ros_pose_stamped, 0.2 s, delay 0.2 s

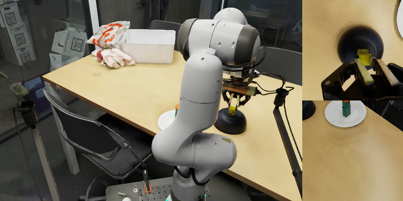R 412 -334 102, 0 2 -100, 56 83 1, 31. Camera -515 197 842, 81 -11 -57, -13 -99 -1
pose: {position: {x: 0.4120, y: -0.3343, z: 0.1020}, orientation: {x: -0.295, y: -0.955, z: -0.007, w: 0.003}}
gripper: {position: 0.0311}

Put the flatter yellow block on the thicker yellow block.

pose: {position: {x: 0.4070, y: -0.3344, z: 0.0994}, orientation: {x: -0.306, y: -0.952, z: -0.001, w: 0.004}}
gripper: {position: 0.0002}
